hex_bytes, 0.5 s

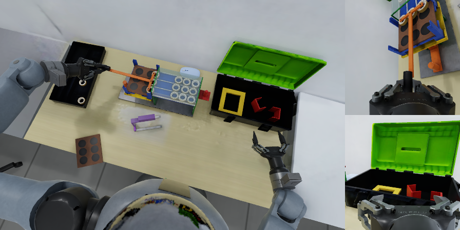R 403 831 198, -2 26 97, 100 0 2, 103. L -306 777 475, 62 63 46, -22 71 -67, 20. Camera 948, 0 95 31, 100 0 0

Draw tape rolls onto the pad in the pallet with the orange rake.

800800800800800800000534812679800800800FFF
